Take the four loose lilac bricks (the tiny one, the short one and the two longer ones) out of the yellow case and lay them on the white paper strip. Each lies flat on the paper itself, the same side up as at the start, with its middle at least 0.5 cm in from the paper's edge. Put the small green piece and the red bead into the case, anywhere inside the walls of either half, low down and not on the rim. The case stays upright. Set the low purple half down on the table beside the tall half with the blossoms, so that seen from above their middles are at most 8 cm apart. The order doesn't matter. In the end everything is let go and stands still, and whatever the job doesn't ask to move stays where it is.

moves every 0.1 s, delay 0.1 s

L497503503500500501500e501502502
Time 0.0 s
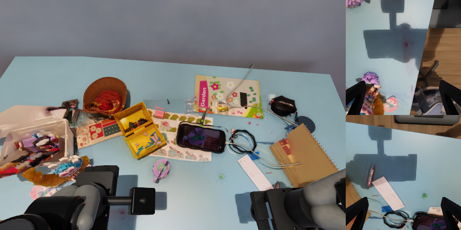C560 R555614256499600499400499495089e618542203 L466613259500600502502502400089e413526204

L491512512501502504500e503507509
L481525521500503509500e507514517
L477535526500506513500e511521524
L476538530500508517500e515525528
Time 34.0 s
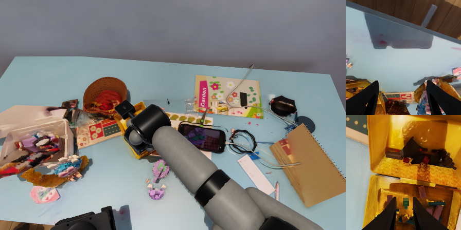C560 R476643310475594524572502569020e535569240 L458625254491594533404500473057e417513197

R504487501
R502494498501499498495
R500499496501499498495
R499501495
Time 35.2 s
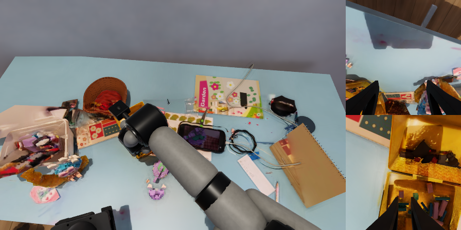C560 R474639308475594524571501571015e536571239 L458625254491594533404500473057e417513197

R499502498
R501504500
R501505500
R499504501
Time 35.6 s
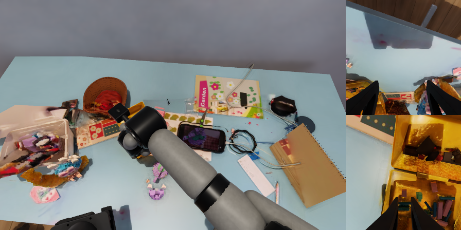C560 R474641307475594523570501571015e536571238 L458625254491594533404500473057e417513197

R498501500
hold
hold
hold
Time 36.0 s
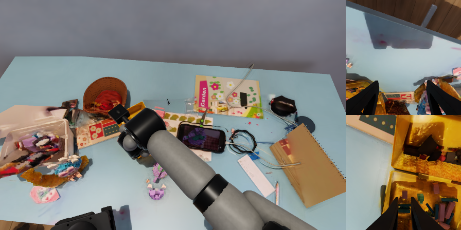C560 R474642307475594523570501571015e536571238 L458625254491594533404500473057e417513197

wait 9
R499500501
R499500502
R498503501
R498506501
R498508500
R498507501
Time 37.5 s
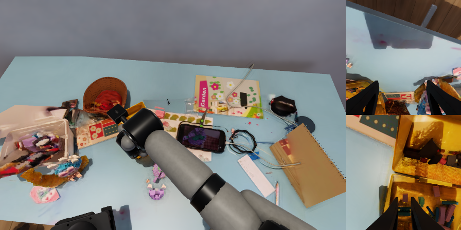C560 R473642307476594524570500572015e534570239 L458625254491594533404500473057e417513197

R497507501
R498507501
R498505501
R498504500
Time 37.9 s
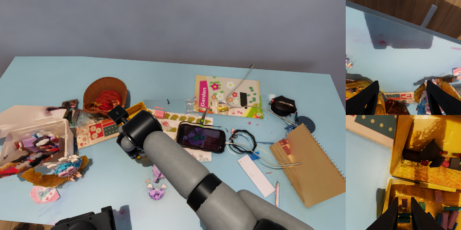C560 R473645308476594524570500572015e532568239 L458625254491594533404500473057e417513197

R498502500
R499502499
R500502499500500501491
R500502499500500501491
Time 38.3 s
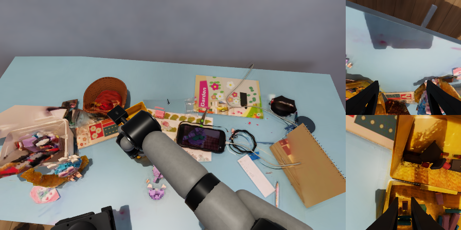C560 R472645308476594524570500572011e532568239 L458625254491594533404500473057e417513197

hold
R501502499499500500505
R501502499499500500505
R500502498500500500505
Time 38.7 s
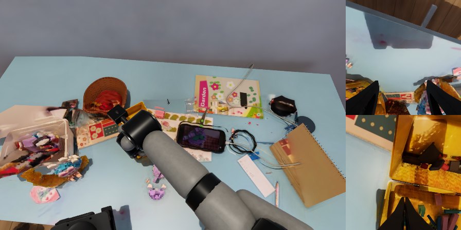C560 R472645308475594524570500572001e532568239 L458625254491594533404500473057e417513197

R500498499500500500505
R501493500500500500505
R501487501500500499505
R501484501501500499505
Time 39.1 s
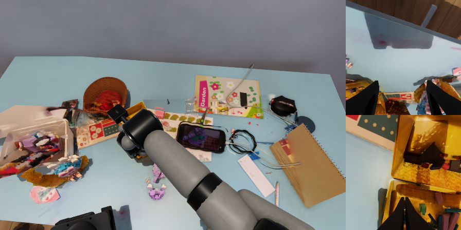C560 R472644308474594523570502571001e533568239 L458625254491594533404500473057e417513197

R501483502501500499505
R501483502
R502484502
R501482503
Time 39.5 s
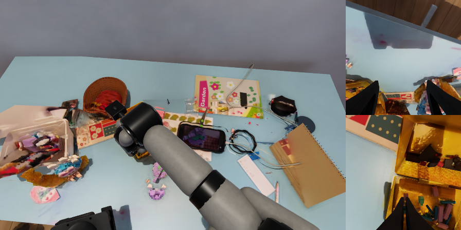C560 R472638307475594523570502571002e534569239 L458625254491594533404500473057e417513197

R501483502
R501489502
R501495502
R502498501
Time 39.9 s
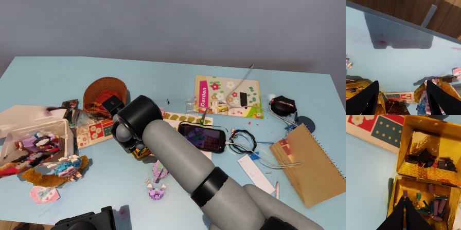C560 R472633308474594523570502571002e535568240 L458625254491594533404500473057e417513197

R502498501
R501498501
R501497501
R500497501
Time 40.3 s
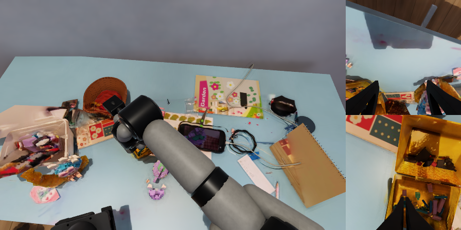C560 R472634308475594523570501571002e535568240 L458625254491594533404500473057e417513197

hold
hold
hold
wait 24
R502504498500499500512
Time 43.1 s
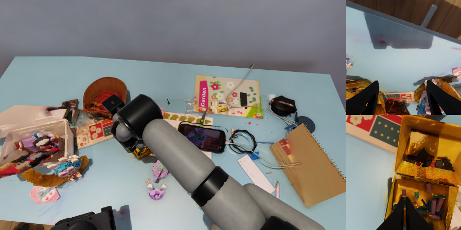C560 R472633308475594524570501571002e535568240 L458625254491594533404500473057e417513197

R503506496500497500512
R504507496500497501507
R504507496499498502500
R502506496499498502500
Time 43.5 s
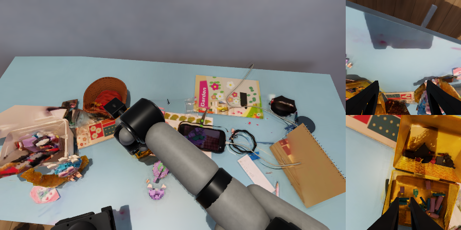C560 R474634307476594524568499573014e537569240 L458625254491594533404500473057e417513197

R500506496499497501500
R500505496499497502500
R500504497
R500504499
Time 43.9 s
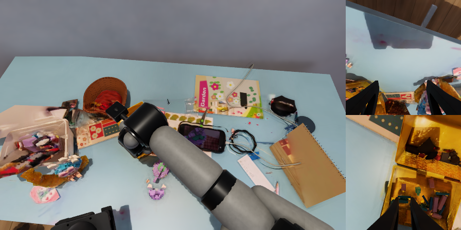C560 R475637306475594522566499575014e539570239 L458625254491594533404500473057e417513197

R496504500e500495502
R496505500e498494503
R500505502
R499503503
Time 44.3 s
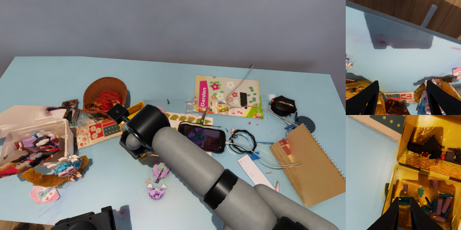C560 R475639305474594521565501576014e540569240 L458625254491594533404500473057e417513197

R497503501
R496503501
R496504501
R497504501
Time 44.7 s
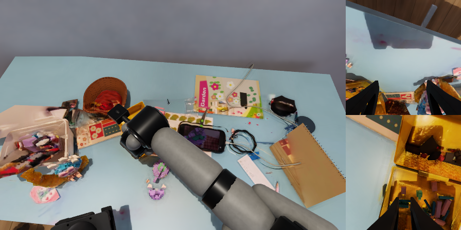C560 R475640306474594522565500576014e539569240 L458625254491594533404500473057e417513197

R496503501
R496501501
R496500500
R497500500
